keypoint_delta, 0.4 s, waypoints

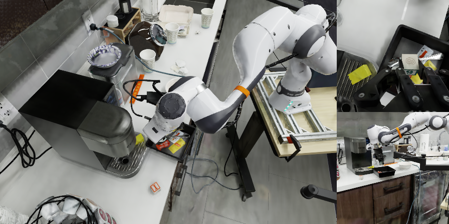R -13 727 466, -7 91 40, 100 8 -2, 30. Camera 833, 0 80 60, 100 0 0

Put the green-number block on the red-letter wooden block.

R515489474507518409443516394
